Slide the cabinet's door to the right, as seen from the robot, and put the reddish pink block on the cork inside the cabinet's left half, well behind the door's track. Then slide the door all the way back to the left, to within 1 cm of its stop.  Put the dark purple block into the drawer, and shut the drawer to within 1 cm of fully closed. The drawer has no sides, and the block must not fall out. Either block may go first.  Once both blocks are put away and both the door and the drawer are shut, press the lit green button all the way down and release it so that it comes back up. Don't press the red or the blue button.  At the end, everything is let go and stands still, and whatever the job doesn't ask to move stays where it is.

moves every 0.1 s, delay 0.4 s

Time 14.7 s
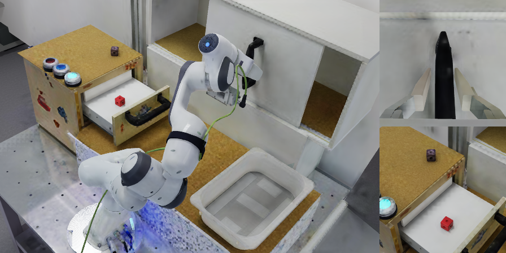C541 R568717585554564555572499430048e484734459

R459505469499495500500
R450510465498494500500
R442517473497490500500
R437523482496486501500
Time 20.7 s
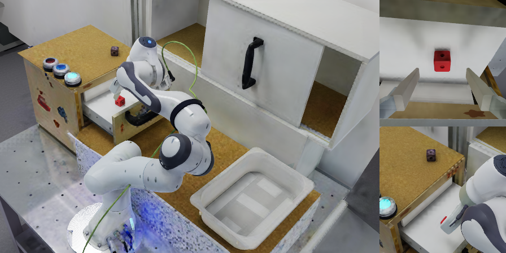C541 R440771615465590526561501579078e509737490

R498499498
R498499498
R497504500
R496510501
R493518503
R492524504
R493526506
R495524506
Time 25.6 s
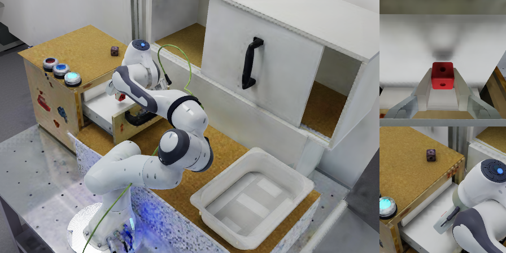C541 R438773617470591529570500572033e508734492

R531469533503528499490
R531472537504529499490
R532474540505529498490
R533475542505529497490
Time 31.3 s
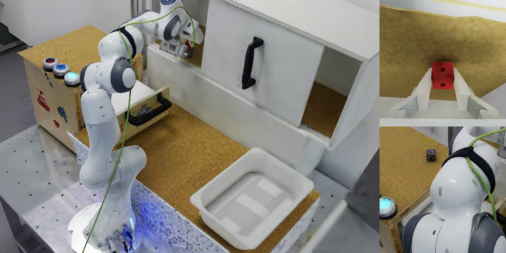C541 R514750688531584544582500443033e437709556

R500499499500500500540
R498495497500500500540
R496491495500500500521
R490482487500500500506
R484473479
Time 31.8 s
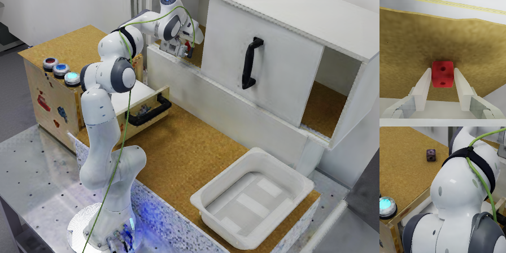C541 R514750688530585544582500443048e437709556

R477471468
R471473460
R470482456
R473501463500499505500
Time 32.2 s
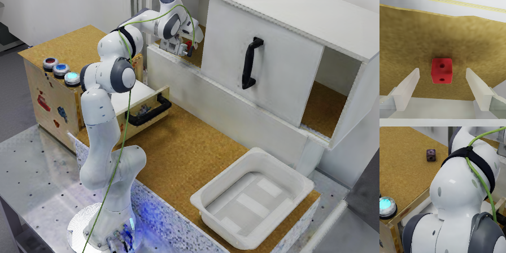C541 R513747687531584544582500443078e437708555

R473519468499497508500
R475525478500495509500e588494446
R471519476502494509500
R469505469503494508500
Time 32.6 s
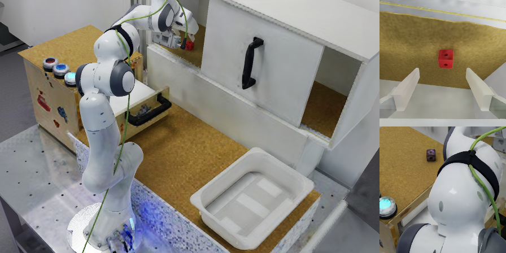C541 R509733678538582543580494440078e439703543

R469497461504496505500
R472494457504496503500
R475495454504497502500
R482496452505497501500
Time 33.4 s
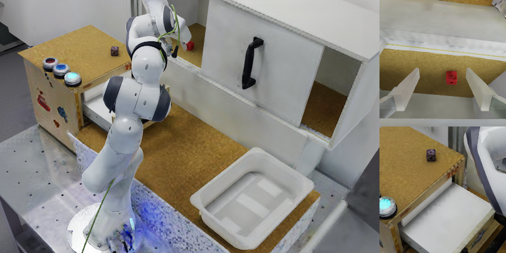C541 R500734657533585541580497440078e468701513

R512498455506499498500
R514498457506499497500
R515498459506499497500
R516498460506499496500
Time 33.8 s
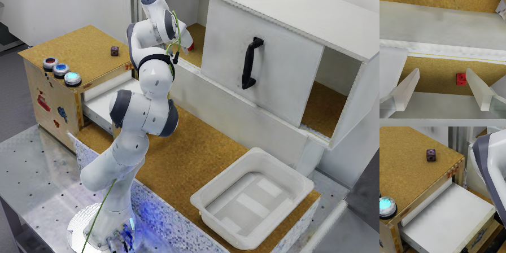C541 R502731643534584543579498439078e474705500

R516497461506498496500
R516497461506498495500
R517497461506497495500
R517497461506497494500
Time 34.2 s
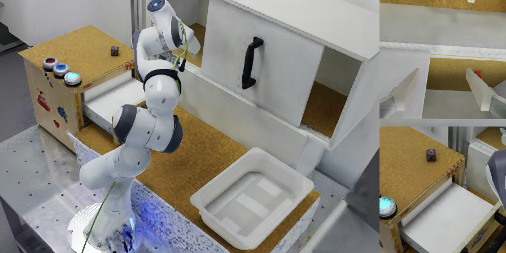C541 R510728631537582545578500437078e478710487

R517497461505497494500
R516497461505498494500
R516496462505498494500
R516496463505498494500
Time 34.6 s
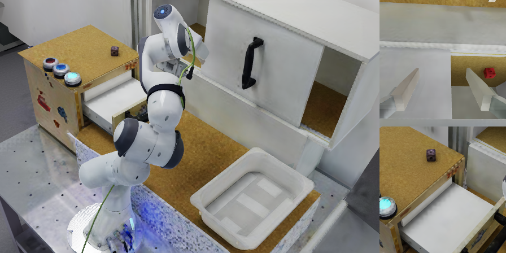C541 R519725619539579547576501435078e479716477

R516496464505498494500
R517496464505498494500
R517496465505498494500
R517496465505498494500
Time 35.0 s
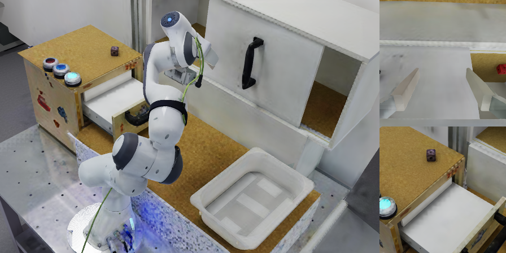C541 R528723606543576549575501434078e478722468

R517497466505498494500e505537472
R517497467505498493500e505537473
R518498468506497494500
R518498469506497494500
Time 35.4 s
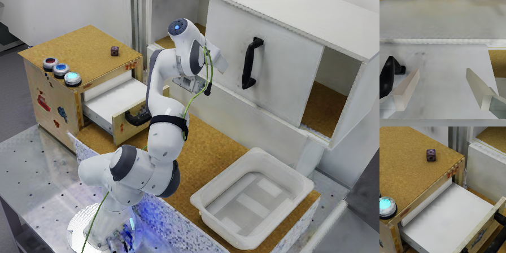C541 R537720594545574550573501432078e477728460

R523499474505497494500
R526498479505498494500
R530499498504498494500
R531498513504498495500
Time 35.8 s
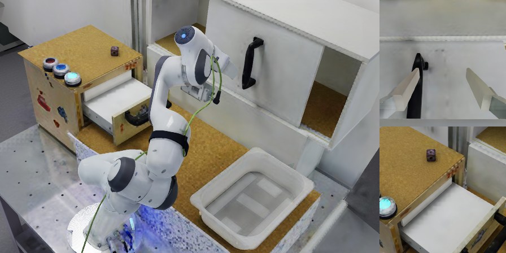C541 R546717582549570552572501431078e476734454

R523498522504497495500
R517497531503496495500
R513496535502496495500
R512495535501497495500
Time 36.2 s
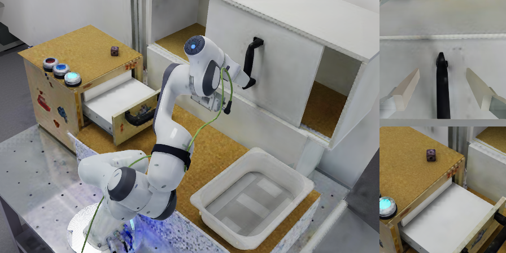C541 R555717572551568553571501429078e476740450

R511495533501497495500
R509495530501498495500
R507495527501498495500
R505495525501498496500
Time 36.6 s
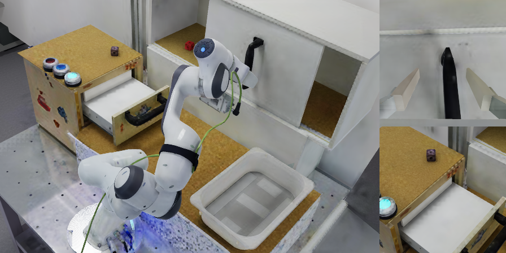C541 R562718575551566555572503430078e480740452

R504495524501498496500
R504495524501498496500
R504495525501498495500
R502496523501498495500
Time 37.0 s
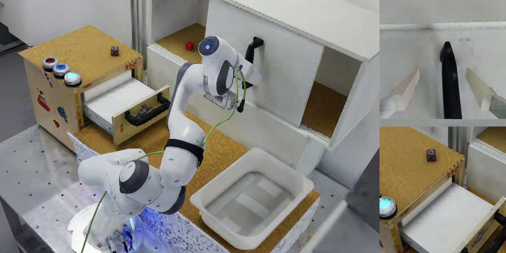C541 R565718579551566555572502430078e483738455

R500496521501497495500
R498496519502497496500
R497495518502497496500
R497495517502497495460
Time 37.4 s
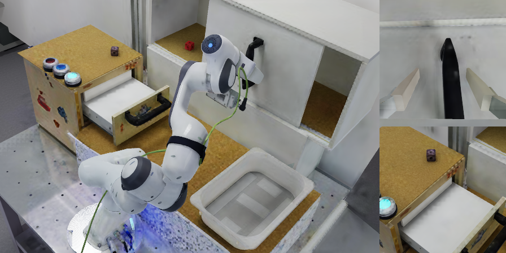C541 R568718581551567554571502430078e484737457

R496496518502497495460
R496498516501498496460
R497500511501499498473
R499501505500500498486
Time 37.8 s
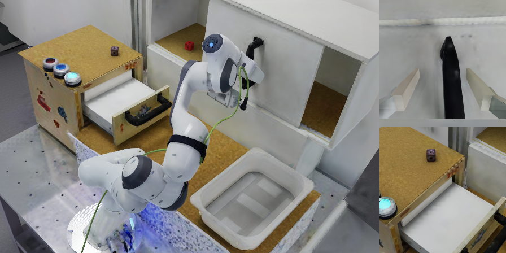C541 R568718582551566554571502430072e484736458

R498501502501500499491
R498501502501500499491
R498501502501500499491
R498501502
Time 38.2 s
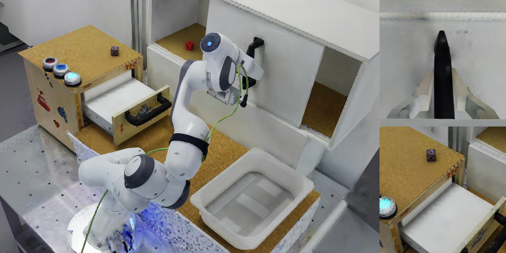C541 R567717585552565556573501432029e486736459

R498501502
R498501502
R498501502
R498501502
R498501502
R498501502
R498501502
R498501502
R498501502
R498501502
R498501502
R498501502
R490500509
R482500516
R471500526
R460500536
R452499543
R449499546
R449499546
R451499544
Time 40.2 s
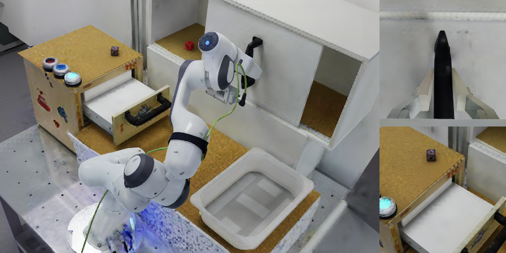C541 R566717587552565555573499432029e486735460

R452499542
R453499541
R454499541
R454499541
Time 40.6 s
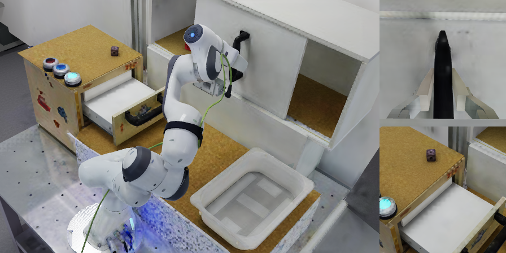C541 R554716598553565555573498431028e485730463

R453498541
R453498541
R453498541
R453498541
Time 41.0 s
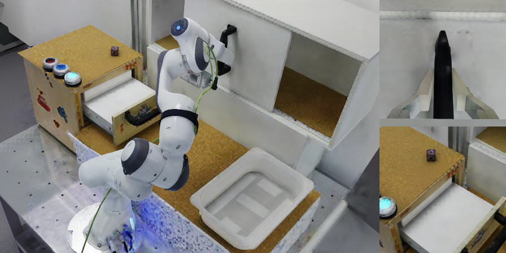C541 R543716608553565555573498431028e484725468

R453498541
R453498541
R453498541
R455498539
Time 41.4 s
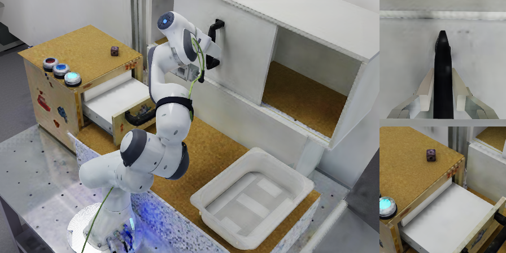C541 R532716618554564555572498431028e483720474

R464498531501499503490
R468498527501499503490
R472498523501499503490
R475498520501499503490
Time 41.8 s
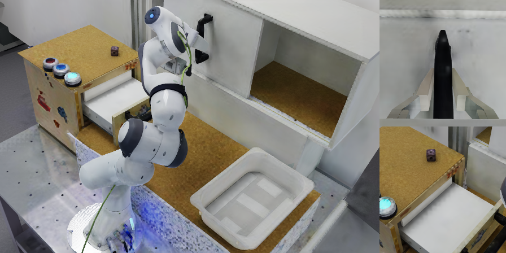C541 R521715629555563555572498431028e482715480

R477499518501499503490
R479499517501499503490
R481499515501499503490
R482499514501499503490
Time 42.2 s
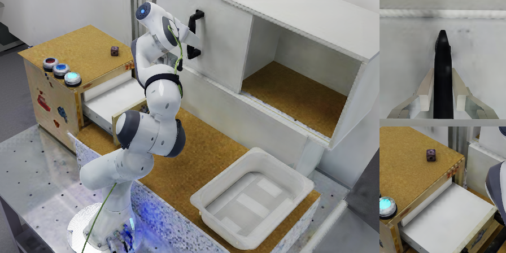C541 R514715636555563555572498431028e480711486

R482499513501499503490
R482499513501499503490
R483499513501499503490
R485499511501499503490
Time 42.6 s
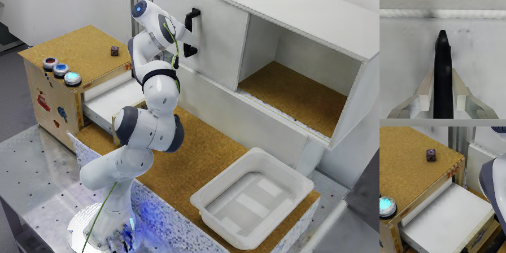C541 R511715639555563555572498431028e479710489

R487499510501499503490
R488499508501499503490
R490499507501499503490
R490499506501499503490
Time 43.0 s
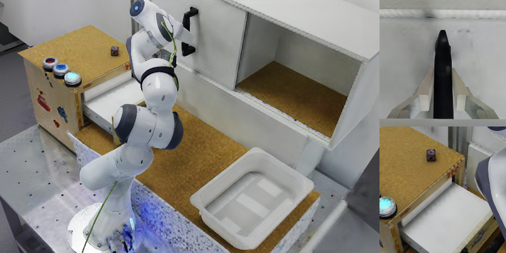C541 R509715641555563555572498431028e478709490

R490499506501499503490
R491499506501499503490
R491499506501499503490
R491499506501499503490
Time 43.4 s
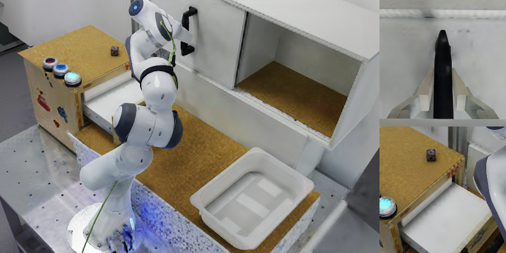C541 R508715641555563555572498431028e478708491

R491499506501499503490
R491499506501499503490
R491499506501499503490
R491499506501499503490
R491499506501499503490
R491499506501499503490
R491499506501499503540
R491498506501499503540
R493500500500500502540
R497501493499501500521
R494502479499501500508
R489503467
R481507458497500501500
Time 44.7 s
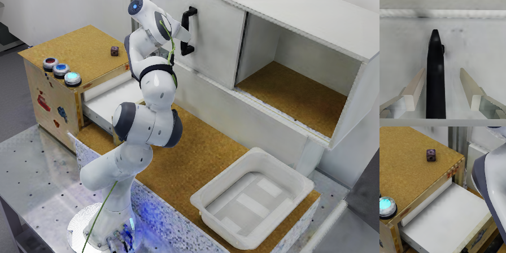C541 R505714643552563557574501432064e477708492

R474511452496498502500
R468516464494494503500
R466520477492490504500
R467522494489486504500
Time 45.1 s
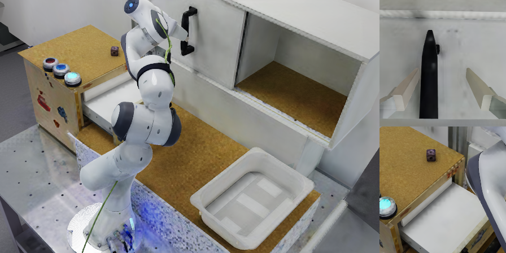C541 R501713643552563557574500433078e476708491

R468523506487484504500
R468521514486484504500
R471519519486484503500
R472516523486485502500
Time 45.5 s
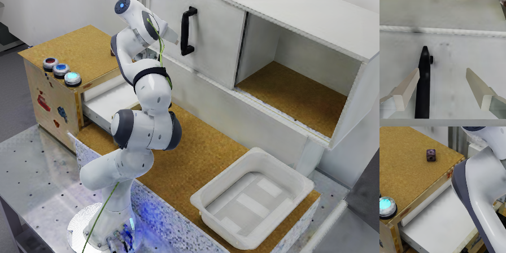C541 R489715637546567558578500438078e477709488

R473515525486485502500
R473514525485485502500
R473514525485485502500
R474513525485485501500
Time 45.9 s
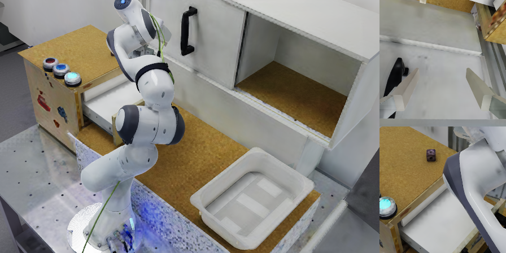C541 R477720643531576557588499453078e479708494

R474513525486485501500
R477513523487486501500
R482512519488487500500
R487510515489489500500
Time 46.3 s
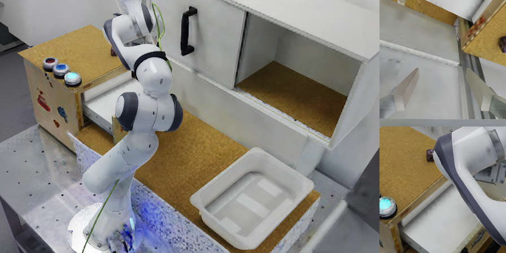C541 R465725652518583552595499469078e477705506

R497507507491493499500
R500506504492494499500
R501507502492495499500
R501508501493495500500
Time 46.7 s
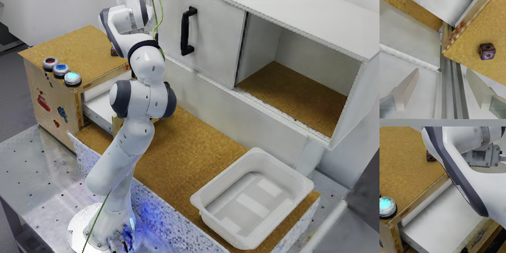C541 R454728661507589546599500484078e471702517

R503509501493496500500
R504509500493496500500
R505509499493497499500
R505508499494497499500
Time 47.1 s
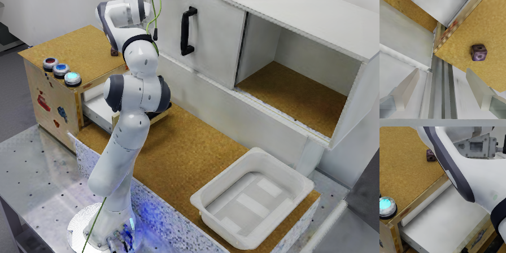C541 R450729665504591542600500491078e467701523

R505508499494497499500
R507508497494497499500
R509508495494498499500
R511507494495499499500
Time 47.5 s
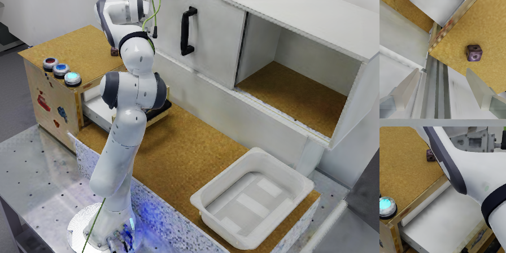C541 R447729667501592540600501495078e463701526

R512507493495500499500
R513508492496500499500
R513508492495500500500
R511507493496500500500
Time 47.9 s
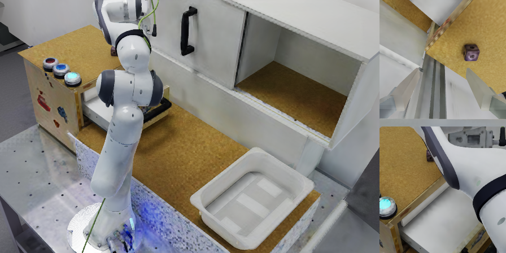C541 R445729668500592538600501497078e461700529

R507504496
R502502498
R499501499
R498500499
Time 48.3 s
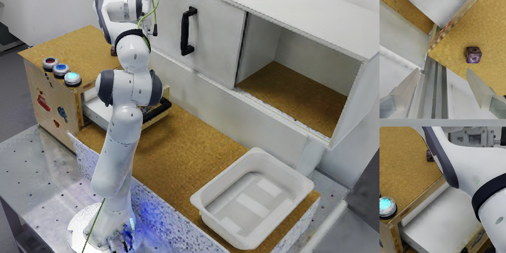C541 R447731667501593536600500497078e460700529

R498500499
hold
hold
hold
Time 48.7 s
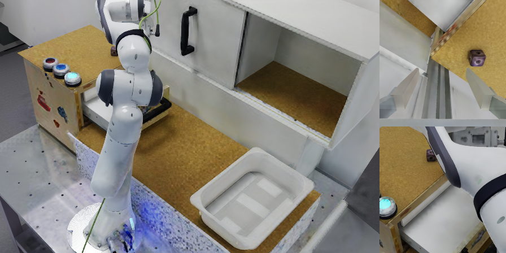C541 R449731666501594534600500497078e460700529

R493504502
R486509504
R475517507
R467525511
R463530515
R462533518502502498500
R464533519502503498500
R477525516502504497500
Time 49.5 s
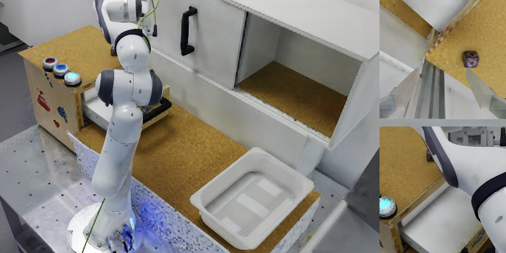C541 R444733666499594533600501499078e459700530

R484525516502504497500
R490525517503504497500
R492526517503503498500
R498521514503502497500
